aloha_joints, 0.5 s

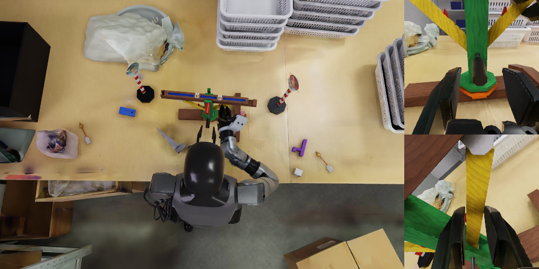R joints -32 -28 46 -28 63 -15 -55, 325 -42 162, 97 16 -19, -1 -75 -66, 17. L joints -7 16 -55 -9 3 -11 55, 250 15 100, 100 -5 7, -5 -100 0, 42. Camera -48 9 1340, 21 2 -98, 10 -100 0
[-0.114, 0.273, -0.968, -0.149, 0.059, -0.190, 0.963, 0.51, -0.563, -0.496, 0.811, -0.489, 1.106, -0.266, -0.957, 0.21]

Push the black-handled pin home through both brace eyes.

[-0.169, 0.256, -0.924, -0.117, -0.004, -0.157, 0.923, 0.52, -0.563, -0.496, 0.811, -0.489, 1.106, -0.266, -0.957, 0.00]
